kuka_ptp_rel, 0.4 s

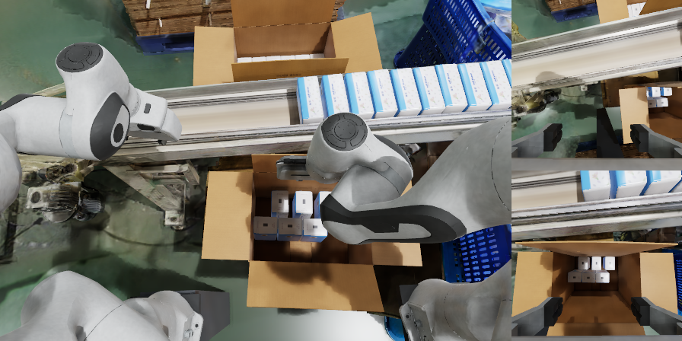R joints 60 0 -18 -156 -9 159 99, 306 -58 143, 7 -1 -100, -7 -100 0, 77. L joints -34 -15 39 -155 15 142 46, 400 345 211, 0 0 -100, -18 -98 0, 77. Camera 49 80 906, 35 1 -94, -4 -100 -3

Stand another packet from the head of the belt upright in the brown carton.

R: PTP_REL {A1 -0.27, A2 1.75, A3 -0.38, A4 2.85, A5 0.41, A6 -1.58, A7 -1.60}
R: GRIP(77.9)
L: GRIP(77.7)
